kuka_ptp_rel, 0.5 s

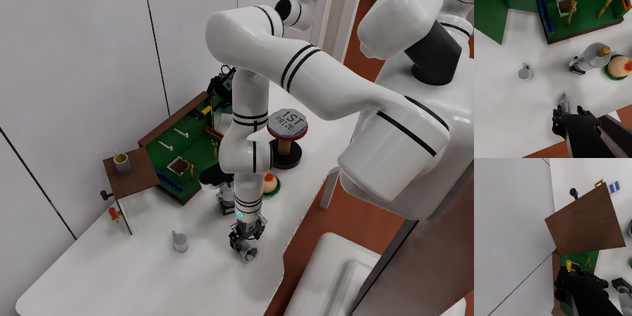R joints 103 78 -21 88 31 -14 59, 473 -45 183, 51 29 -81, -86 9 -51, 26. L joints -106 -96 57 -111 45 21 -35, 212 205 46, 2 -4 -100, -39 -92 3, 50. Camera 6 583 849, 34 -56 -76, -85 -53 0

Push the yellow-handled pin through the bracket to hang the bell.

R: GRIP(25.9)
L: PTP_REL {A1 26.46, A2 14.86, A3 -41.29, A4 33.19, A5 1.41, A6 -62.01, A7 24.81}
L: GRIP(41.9)
